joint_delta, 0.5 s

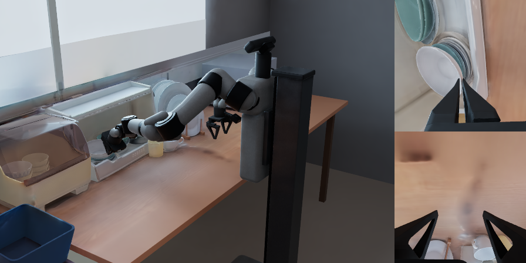R joints -3 74 -7 -141 -23 -51 -92, 337 -184 96, -5 0 -100, 0 100 0, 89. L joints -28 61 -33 -105 -24 12 -43, 603 277 93, 56 -14 -82, -81 11 -57, 5. Torso joints 560. Base. Camera -786 1539 858, 55 -76 -34, -81 -59 0

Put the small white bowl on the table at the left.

L496540500453531515488495 B500500500
